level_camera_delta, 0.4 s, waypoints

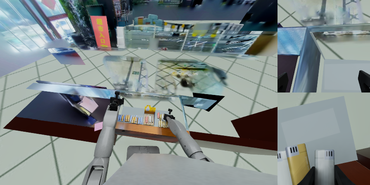R 350 983 319, 14 90 40, 94 0 -34, 24. L -229 726 439, -8 61 79, 99 17 -3, 89. Base. Camera 1003, -1 81 58, 100 1 0

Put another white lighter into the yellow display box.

R482474503504497502476 L500500500500500500500 B500500500
